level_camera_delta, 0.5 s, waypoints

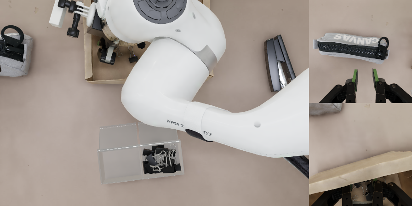R -91 788 167, -31 95 7, 22 0 98, 37. L -302 673 81, -3 98 17, 98 0 17, 36. Camera 805, 1 100 3, 100 -1 0

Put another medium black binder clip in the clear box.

R502495499499500500464 L500500500500500500501
